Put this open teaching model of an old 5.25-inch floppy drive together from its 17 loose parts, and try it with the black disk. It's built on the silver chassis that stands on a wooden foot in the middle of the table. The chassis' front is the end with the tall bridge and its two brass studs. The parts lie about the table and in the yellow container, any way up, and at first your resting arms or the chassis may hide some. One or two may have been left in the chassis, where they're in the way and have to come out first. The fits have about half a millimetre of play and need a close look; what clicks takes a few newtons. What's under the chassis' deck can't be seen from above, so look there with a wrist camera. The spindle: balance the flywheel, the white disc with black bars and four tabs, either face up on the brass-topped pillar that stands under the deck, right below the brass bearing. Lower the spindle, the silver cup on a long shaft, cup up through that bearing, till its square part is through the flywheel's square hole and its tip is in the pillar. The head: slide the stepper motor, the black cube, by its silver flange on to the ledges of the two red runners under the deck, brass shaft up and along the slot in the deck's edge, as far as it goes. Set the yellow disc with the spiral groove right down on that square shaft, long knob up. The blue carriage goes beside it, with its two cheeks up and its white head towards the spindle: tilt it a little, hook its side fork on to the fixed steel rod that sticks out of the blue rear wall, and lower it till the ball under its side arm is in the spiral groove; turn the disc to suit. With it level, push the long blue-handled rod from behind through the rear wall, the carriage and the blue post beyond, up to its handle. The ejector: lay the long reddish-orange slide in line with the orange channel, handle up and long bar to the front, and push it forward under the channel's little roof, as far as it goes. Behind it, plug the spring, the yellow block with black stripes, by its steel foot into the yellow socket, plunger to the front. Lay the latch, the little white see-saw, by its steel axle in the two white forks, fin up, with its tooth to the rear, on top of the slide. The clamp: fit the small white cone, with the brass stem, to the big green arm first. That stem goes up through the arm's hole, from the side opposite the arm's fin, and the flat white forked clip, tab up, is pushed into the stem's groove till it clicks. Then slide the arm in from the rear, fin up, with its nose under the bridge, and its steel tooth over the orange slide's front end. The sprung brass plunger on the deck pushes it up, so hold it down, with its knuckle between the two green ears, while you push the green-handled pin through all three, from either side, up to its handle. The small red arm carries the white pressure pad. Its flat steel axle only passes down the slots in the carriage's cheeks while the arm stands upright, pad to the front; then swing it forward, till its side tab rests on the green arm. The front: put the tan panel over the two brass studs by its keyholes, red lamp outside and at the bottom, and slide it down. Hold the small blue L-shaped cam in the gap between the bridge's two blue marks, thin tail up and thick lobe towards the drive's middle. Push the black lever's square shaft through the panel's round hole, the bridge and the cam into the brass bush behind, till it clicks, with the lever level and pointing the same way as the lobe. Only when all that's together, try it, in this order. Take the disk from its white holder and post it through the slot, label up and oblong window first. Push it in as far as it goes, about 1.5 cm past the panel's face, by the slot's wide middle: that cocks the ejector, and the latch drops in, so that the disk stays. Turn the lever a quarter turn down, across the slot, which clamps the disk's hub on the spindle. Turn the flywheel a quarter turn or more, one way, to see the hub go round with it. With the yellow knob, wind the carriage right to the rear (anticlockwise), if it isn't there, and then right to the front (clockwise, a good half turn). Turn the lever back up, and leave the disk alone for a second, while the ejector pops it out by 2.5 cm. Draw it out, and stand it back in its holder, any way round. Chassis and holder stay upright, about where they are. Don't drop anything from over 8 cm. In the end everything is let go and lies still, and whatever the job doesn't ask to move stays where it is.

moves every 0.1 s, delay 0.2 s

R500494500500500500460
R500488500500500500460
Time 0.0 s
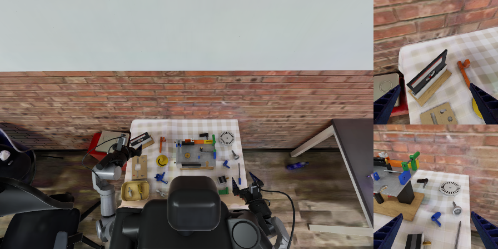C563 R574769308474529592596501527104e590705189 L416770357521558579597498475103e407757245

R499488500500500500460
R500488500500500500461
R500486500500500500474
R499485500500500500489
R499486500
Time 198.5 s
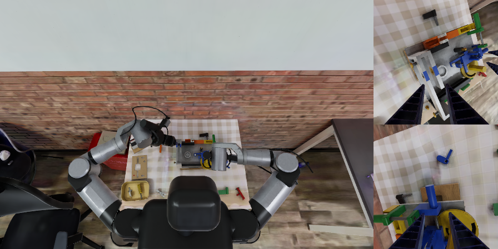C563 R542770333519595526485529405038e595687299 L481750347549585520585458469033e395691296

R499499501499504503500 L489510505501498503500
R498499500499504503500 L489510506501497503500
R499498500499504503500 L488510506501497503500
R499498500498504504500 L489510505501497503500
R499499500499504504500 L489510505501497503500
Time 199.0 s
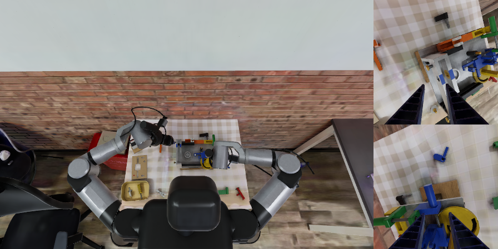C563 R542770332516596523477526406038e596687298 L476754351543587525589464471033e394691295

R499499501499503503500 L491508504501498502500
R498499500499503502500 L491510504501497502500
R499499501499504503500 L491512504501497503500
R499499501499504503500 L491512504501498503500
R499498502499504503500 L492512504501498502500
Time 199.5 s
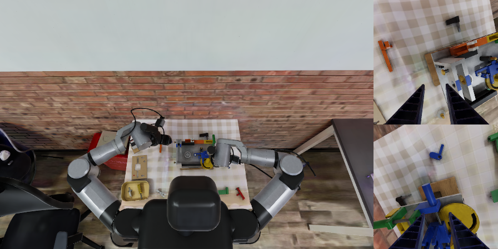C563 R542769332512597520470522407038e598687297 L471759354538588529592469475033e394692295

R498498501499504504500 L492513504501498502500
R499498501499504503500 L492513504501498503500
R499499501498504503500 L493512504501497503500
R499499501499504503500 L494511503500498502500e500509501
R500499502499504503500 L494512503500498502500e500510501
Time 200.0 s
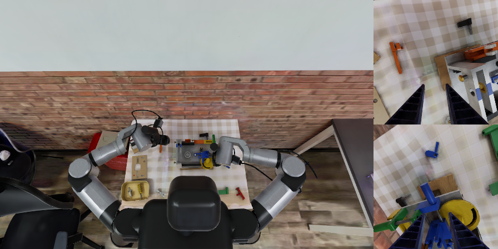C563 R541768332508598516462518409038e599686295 L467764357532589533594474478033e394693295

R499499501499503503500 L494512504501497502500
R499498502499504503500 L494513504501498502500
R499498502499504503500 L494514503501498502500
R499498503499504503500 L493514504501497503500
R499499502499505504500 L494514504500498503500
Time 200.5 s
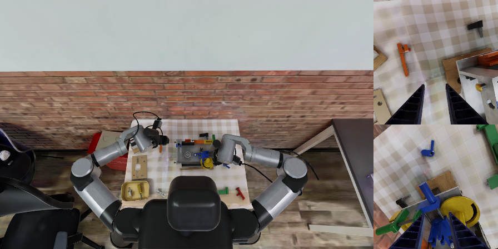C563 R541767333505599514456515412038e600686294 L464770359527589537596478481033e394697296

R499499502499505504500 L494514504500498502500
R499499501499503503500 L493512503501498502500
R499498502499503503500 L495513503501498502500
R499498503499504503500 L497514503500498502500
R499498503500504503500 L496515504500498503500
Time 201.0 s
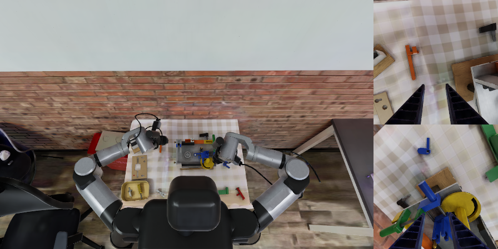C563 R541767333501599512449511415038e601686293 L461776362522589540597483484033e396699297

R499499503499504503500 L495514505501497503500
R499499502499504503500 L495514504501497502500
R499499503499504503500 L494515503501498502500
R500498502499504503500 L495515504501498503500
R500498503500504503500 L496513503500498502500
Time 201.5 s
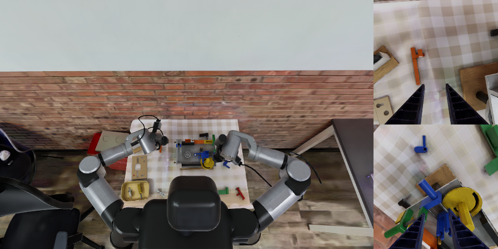C563 R541766335497599510443507418038e602686292 L459782365517589542598488487033e398702298

R499499503499504503500 L497512503500498502500
R499499503499504503500 L496514504501497502500
R499499504500504503500 L497515503500498502500e505514502
R499499504499504503500 L496515504500498503500
R499498504499505503500 L497514505501497502500
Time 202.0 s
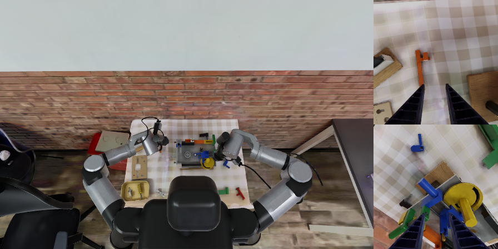C563 R541765336493599510437503423038e603686291 L457789367512589544599492490033e400706300

R499498504499505503500 L497515505501497502500
R499499503499504504500 L496516504501498503500
R500499503500503503500 L498513503501498502500
R500499503500503502500 L498513503500498502500
R499499504499504503500 L498514504500498502500
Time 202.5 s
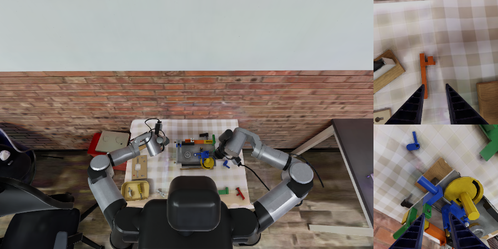C563 R541765337489599509431499427038e604686290 L456795371506588547600496494033e404711301

R500499505499505504500 L498514505501497502500
R500498505499505503500 L498515505501497502500
R499498504499504503500 L499515504501498503500
R499499504500504503500e502506498 L498515505501498503500
R500499505500504503500 L498515504500498502500
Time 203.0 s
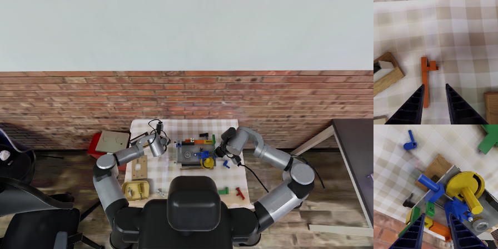C563 R541764339484598508426494433038e605687289 L456802374501587549600501498033e408715303

R500499503499503503500 L498513504500497502500
R500498508499508506500 L499507502
R500498513498513508500 L499503499
R501499511498510506500 L498501499
R500499511499509506500 L498501499
